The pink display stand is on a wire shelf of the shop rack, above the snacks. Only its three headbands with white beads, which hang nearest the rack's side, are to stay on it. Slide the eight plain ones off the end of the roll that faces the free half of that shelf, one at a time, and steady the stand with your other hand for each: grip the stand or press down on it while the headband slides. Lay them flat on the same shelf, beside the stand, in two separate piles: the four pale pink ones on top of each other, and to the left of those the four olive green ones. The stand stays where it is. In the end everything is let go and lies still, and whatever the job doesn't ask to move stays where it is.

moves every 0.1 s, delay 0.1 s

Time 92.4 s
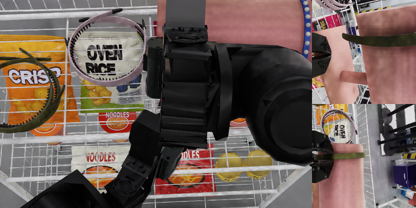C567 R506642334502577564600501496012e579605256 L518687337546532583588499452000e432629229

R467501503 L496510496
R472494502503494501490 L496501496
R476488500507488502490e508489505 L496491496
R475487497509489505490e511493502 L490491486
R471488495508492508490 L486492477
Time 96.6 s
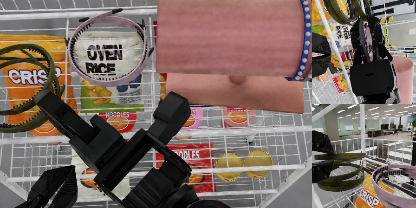C567 R453669326429527565521596482012e565629233 L468682300545534582588500452000e388609201

R499499500500500500510
R498503500494499494508e503493511
R499510500489500489500e501490516
R498507502490500488500
R497510500489499489500
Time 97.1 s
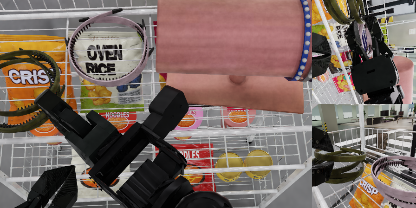C567 R454675325434545560534589470020e564626237 L468682300545534582588500452000e388609201

R498509500489499489500
R501512501489500488500
R500507501489500488500
R501501501488500488500
R504497499494501493500
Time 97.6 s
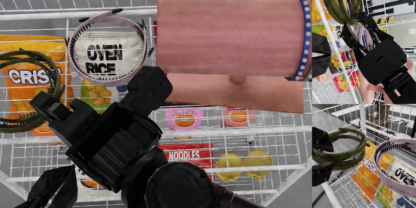C567 R454679324447571547553571453020e560622243 L468682300545534582588500452000e388609201

R507497496
R512490488e521498502 L500500500500500500540
R514477485e527496502 L500500500500500500540
R509474488 L500500500500500500540
R509475486500499501536 L500500500500500500530
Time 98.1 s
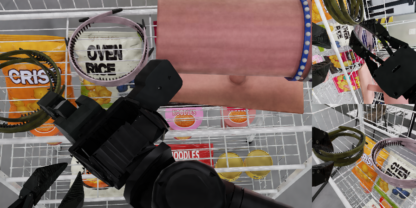C567 R459672321449572547554570452020e566620245 L468682300545534582588500452037e388609201

R514476484500499501536 L500500500500500500519
R514476486500500501527 L500500500500500500510
R509483489500500500510
R505484492
R506486494
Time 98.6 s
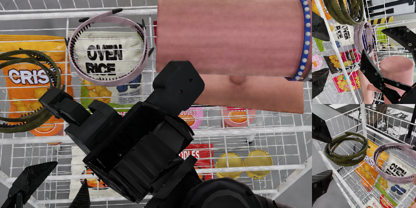C567 R465663315448572547554570453055e573620244 L468682300545534582588500452055e388609201

R504487495
R504489497
R503491497
R504492498
R503492498
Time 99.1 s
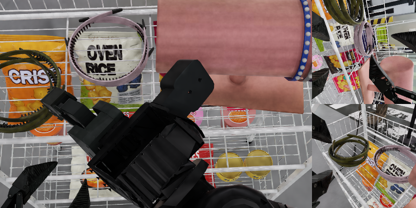C567 R467658313448572547554570453055e576619244 L468682300545534582588500452055e388609201

R503492499
R503492499
R503494499
R501497500
hold
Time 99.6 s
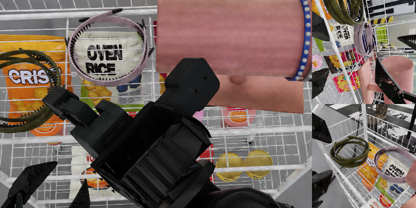C567 R468655312448572547554570453055e577619244 L468682300545534582588500452055e388609201

hold
hold
hold
hold
hold
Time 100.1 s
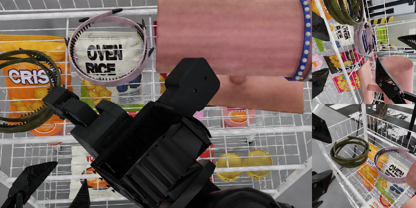C567 R468655312448572547554570453055e577619244 L468682300545534582588500452055e388609201

hold
hold
hold
hold
hold
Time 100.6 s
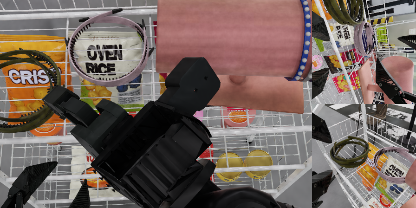C567 R468655312448572547554570453055e577619244 L468682300545534582588500452055e388609201

hold
hold
hold
hold
hold
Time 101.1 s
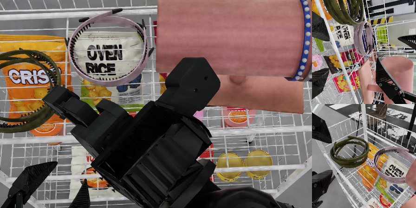C567 R468655312448572547554570453055e577619244 L468682300545534582588500452055e388609201

done
